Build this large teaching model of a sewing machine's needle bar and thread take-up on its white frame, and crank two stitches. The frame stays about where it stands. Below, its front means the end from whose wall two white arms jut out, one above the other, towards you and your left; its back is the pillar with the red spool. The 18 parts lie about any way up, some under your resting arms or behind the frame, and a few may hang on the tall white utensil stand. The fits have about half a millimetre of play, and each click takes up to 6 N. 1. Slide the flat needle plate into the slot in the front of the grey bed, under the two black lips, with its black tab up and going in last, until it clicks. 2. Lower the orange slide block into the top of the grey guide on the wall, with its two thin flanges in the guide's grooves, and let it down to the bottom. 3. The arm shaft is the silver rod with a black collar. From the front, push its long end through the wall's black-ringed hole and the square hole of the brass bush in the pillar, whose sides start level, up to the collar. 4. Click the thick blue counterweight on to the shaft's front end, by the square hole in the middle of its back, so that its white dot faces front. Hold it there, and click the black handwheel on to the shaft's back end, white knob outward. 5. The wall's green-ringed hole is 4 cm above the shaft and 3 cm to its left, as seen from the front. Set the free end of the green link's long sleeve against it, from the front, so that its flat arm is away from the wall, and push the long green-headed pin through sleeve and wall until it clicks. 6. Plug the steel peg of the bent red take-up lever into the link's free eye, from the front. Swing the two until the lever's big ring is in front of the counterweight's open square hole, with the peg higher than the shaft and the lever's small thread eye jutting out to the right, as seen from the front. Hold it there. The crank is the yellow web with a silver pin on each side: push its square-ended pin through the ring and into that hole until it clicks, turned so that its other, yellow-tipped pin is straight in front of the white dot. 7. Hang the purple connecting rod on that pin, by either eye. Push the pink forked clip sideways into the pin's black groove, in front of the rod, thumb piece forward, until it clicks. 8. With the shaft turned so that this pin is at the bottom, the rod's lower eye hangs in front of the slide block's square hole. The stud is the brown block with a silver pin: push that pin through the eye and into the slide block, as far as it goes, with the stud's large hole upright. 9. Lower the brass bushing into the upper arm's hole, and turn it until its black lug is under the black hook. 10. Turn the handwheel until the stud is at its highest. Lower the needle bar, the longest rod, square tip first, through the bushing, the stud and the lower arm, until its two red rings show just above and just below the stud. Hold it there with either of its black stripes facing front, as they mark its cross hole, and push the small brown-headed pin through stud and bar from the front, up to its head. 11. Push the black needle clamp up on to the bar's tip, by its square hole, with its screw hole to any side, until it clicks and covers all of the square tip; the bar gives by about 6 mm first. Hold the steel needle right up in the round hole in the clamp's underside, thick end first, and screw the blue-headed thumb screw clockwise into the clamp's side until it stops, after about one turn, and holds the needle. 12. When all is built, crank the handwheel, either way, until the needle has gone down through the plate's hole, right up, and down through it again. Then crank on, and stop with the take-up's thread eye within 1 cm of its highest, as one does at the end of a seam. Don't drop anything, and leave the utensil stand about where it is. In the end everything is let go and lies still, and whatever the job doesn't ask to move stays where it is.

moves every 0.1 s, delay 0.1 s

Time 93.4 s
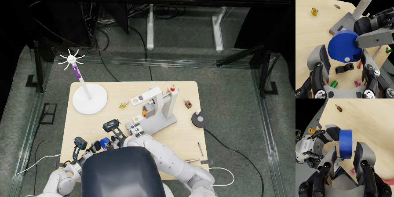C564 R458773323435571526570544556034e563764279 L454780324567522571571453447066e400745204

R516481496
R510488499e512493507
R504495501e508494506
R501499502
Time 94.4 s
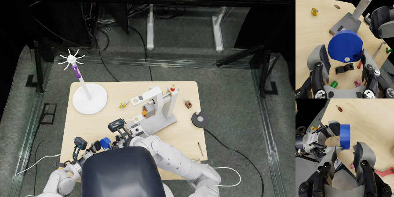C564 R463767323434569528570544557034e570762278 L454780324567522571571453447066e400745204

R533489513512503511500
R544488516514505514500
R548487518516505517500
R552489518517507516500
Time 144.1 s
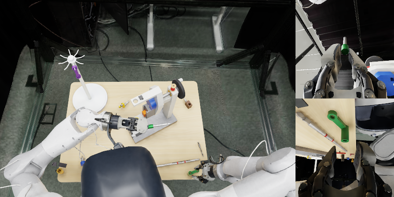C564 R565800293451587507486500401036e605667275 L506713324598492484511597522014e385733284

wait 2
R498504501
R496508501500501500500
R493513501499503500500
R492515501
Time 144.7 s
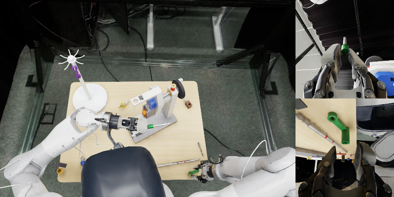C564 R564802294452587507485500401036e605669275 L506713324598492484511597522014e385733284

R493511501
R495509501
R495509500
R495509500
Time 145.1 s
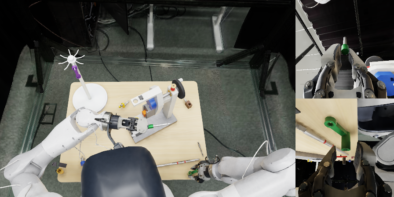C564 R562807294452587507484499401036e608674276 L506713324598492484511597522014e385733284

R497505500
R498504500
R497505500
R496506500
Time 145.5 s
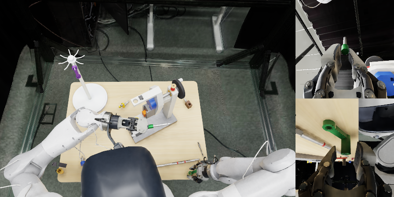C564 R561808294452587507484499401036e609677276 L506713324598492484511597522014e385733284

R497506500
R498505500
R499503500
hold
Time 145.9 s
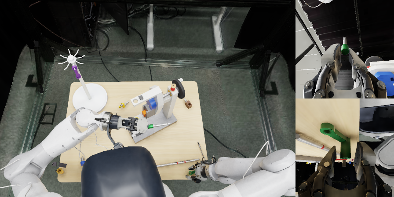C564 R560810294451587507484499401036e610679277 L506713324598492484511597522014e385733284

R500500499500501500464
R500500499500501500464
R500500499500500500477e498499504
R500500499500500500481e497499504
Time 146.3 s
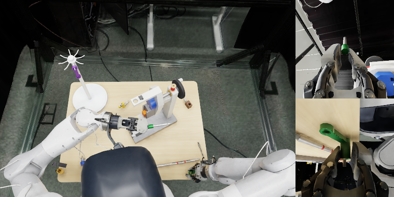C564 R560810295451587508483500401020e610679277 L506713324598492484511597522014e385733284

R500500499500500500481
R499500499500500500481
hold
hold
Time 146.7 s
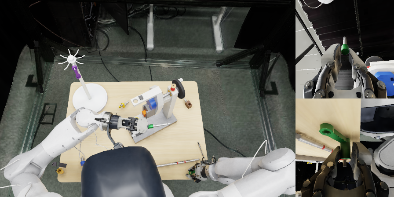C564 R560810295452587508483500401020e609679277 L506713324598492484511597522014e385733284

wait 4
R500495500 L497503500498500500490
R500490500 L494506500496499500490
R499481501499500504490 L487512499494498501490
R497475501499501507490 L483515498492497502490
R490473503497503517490 L479517498491497502490
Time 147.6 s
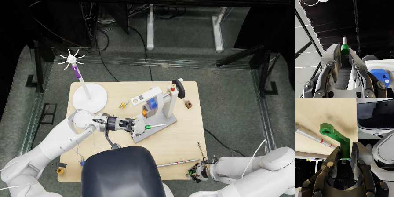C564 R559805294448585507483498401020e608676277 L503716324599492487510598516014e382733280

R481472504494504526490 L478518497490497501490
R478472508494505529490e510518497 L476520496489496500490
R473471509495504529490e510523499 L474521495488496500490
R468469508494504529490 L473521495487497500490
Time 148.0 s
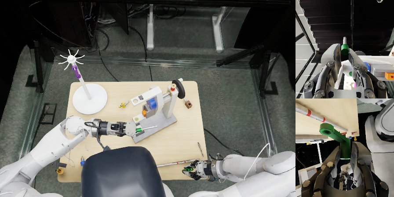C564 R549793296421561505482484403020e610678274 L493724323599492493508600502014e375731272

R464466510493504529490 L473520494487497500490
R461463512494504528490 L474520493486498500490
R461462513494505527490 L474520492486499500490
R461460513494505525490e504525501 L473520492485499499490
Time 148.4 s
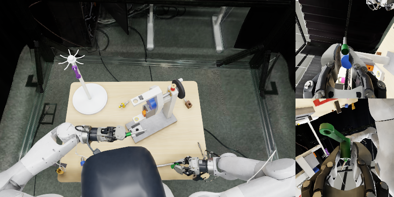C564 R534778300403525506486468406020e615690272 L482731321600490497509598483014e369728263

R461460513495504523490e499521507 L472520492484499499490
R459459510495503521490 L474519491483501499490
R460459510495504520490 L475518490483502498490
R460459510496503518490 L478516490483503498490
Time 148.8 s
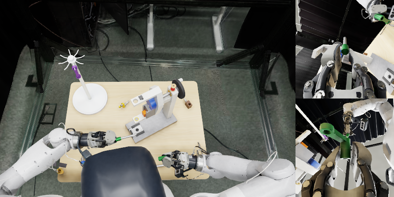C564 R516759306401490514492457410020e614699275 L470738318599487499511590458014e365723257

R460460510496503516490 L481515489482504498490
R462462509497503514490 L486509490482506497490
R465464507497502513490 L489506491483507497490
R469470506497502512490 L494500493484508497490
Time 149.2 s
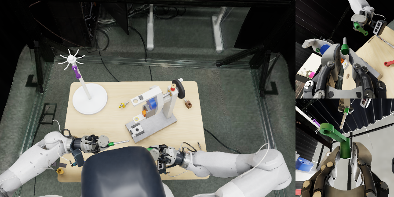C564 R502744311406472520496452412020e609702284 L464742313598483495510576436014e364722255

R471475505498502511490e487514517 L498496495485509498490
R472485502499501508490e487518515 L500491496486509497490
R472492500499501505490 L501489497486509496490e506509505
R484497500 L501494498491506498490e504508502
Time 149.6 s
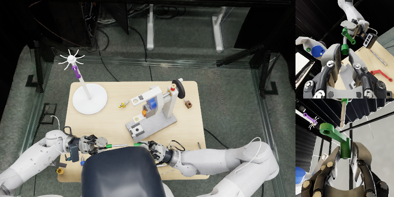C564 R492738313410462523499450413020e605706290 L463740312597478487503562422014e365723257

R495499499 L501498501
hold
hold
hold
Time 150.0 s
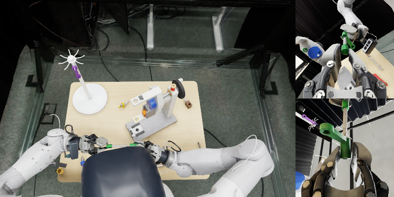C564 R489737313411461523500450414020e602708293 L463739312596476485502558418014e366725258

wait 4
L501500500500500499490
L503501501500500498490
L506501501
L507501500
L505500499
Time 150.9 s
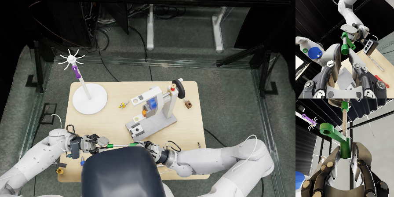C564 R489737313411461523500450414020e602708293 L465739312596475485503558418014e367727258

L505499499
L506499499
L504499499
L504499500
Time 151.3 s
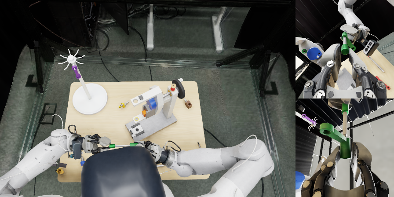C564 R489737313411461523500450414020e602708293 L467739312596475485503558419014e368728258

L506500500
L505500500
L502500500
hold
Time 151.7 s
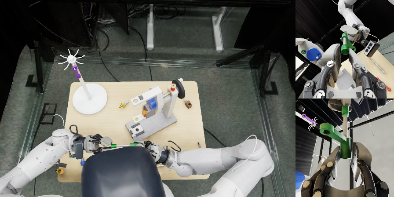C564 R489737313411461523500450414020e602708293 L468739312596475485503558419014e368728259

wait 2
L504500500
L507500500
L512499500
L515499500
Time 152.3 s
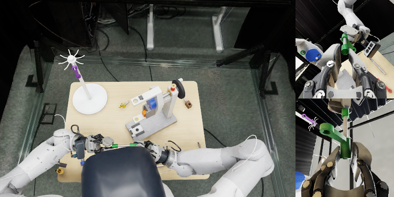C564 R489737313411461523500450414020e602708293 L470739312596475485503558418014e369729259

L515499500
L512499500
L510499500
L506500500
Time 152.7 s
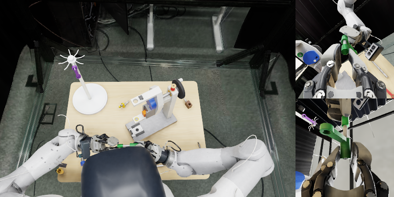C564 R489737313411461523500450414020e602708293 L475739312596475485503558418014e371731260

L505500500
L505500500
L506500500
L506500500
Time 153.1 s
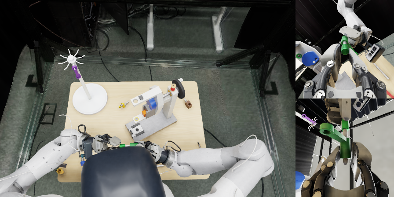C564 R489737313411461523500450414020e602708293 L478739312596475485503558418014e372732261

L507500500
L505500500
L503500499
hold
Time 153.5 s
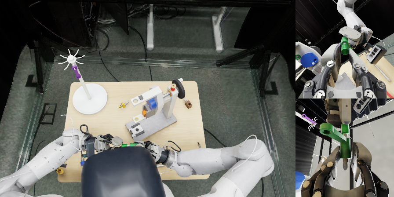C564 R489737313411461523500450414020e602708293 L480738312596475485503558418014e372733262

hold
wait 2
R500500500500500500514
R500500500500500500512
R500500500500500500510
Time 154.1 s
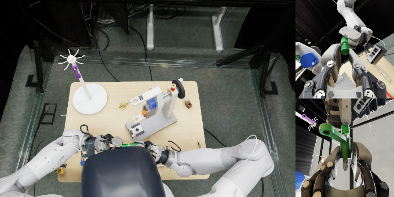C564 R489737313411461523500450414029e602708293 L480739312596475485502558418014e372733262

hold
hold
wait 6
R505502499 L500499502
R510504498 L500498504501499500490
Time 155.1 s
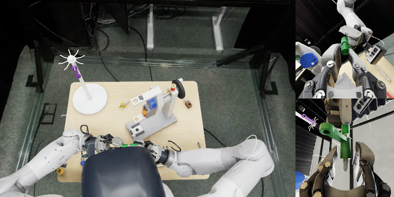C564 R489737313411461523500450414030e603708293 L480739312596475485502558418014e372733262

R517508497 L501497508501498501490
R522511497 L502495511501496501490
R526511494503498499500e519505475 L502493512502495501490
R528510490507495498500e520503472 L502493513502495501490
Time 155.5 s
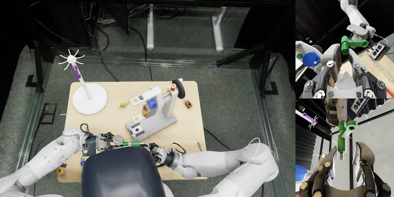C564 R496740310411460521502451413031e606708288 L481738315596476488505559419014e373733262

R530507488515492496500 L502493513502495501490
R531504483521488494500 L502492513502494501490
R523503490526488493500 L501491514502494501490
R515502496528490493500 L499492514502494501490
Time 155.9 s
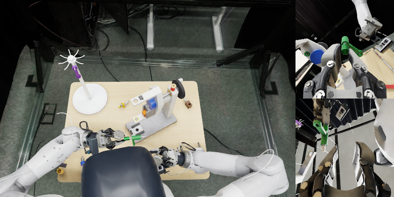C564 R508743302406466494515476404031e613707279 L482735320597478496511561422014e372733262

R506503503530493493500e503498495 L498492516503493501490
R501505509531496493500e502500496 L498492517503493501490
R497509515531500492500 L498493517502493501490
R494511518531502492500 L498493518502494501490
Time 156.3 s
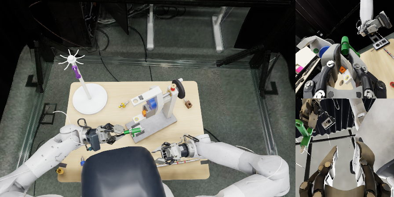C564 R509745303404484475522516404031e613705277 L482732327598479505517564425014e372733262

R492512521531504492500 L497492518502494501490
R491513523531506491500 L496492520502494501490
R491513524530509490500e505501491 L496493519502494501490
R491512525529510491500e506503488 L497493520502494501490
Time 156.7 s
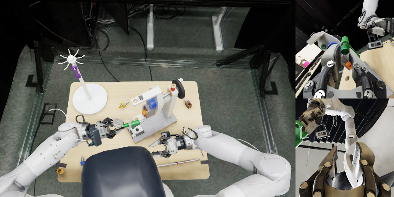C564 R506751311402506479521549415031e613704277 L481730333597480511522566428014e372733263

R492511525527511492500 L497494519502494501490
R492513524527511491500 L496494519502495501490
R494512524527512490500 L497494519502495501490
R494511524527513490500 L498494519502495501490
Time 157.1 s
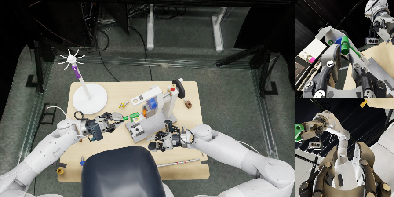C564 R503757322403525502519576438031e615704273 L480728340597482518526568431014e373733264

R496510523526513491500 L498495517502496501490
R497509521525513491500 L498496516501496501490e506506504
R499510519525514490500e502509494 L499496516501496501490e506507504
R500510517525513489500e500511497 L500496515501496500490
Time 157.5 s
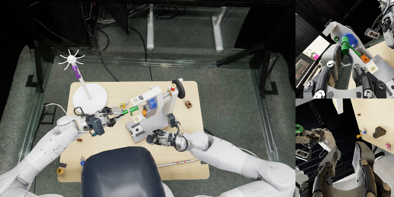C564 R502762334413534536525593472031e616706271 L480727347595482524529569434014e375734266

R502507515524513490500 L501498514501497500490
R503506514525513490500 L501497513502497500490
R505505511525512489500 L502498512501497501490
R508506509524511488500 L503498511
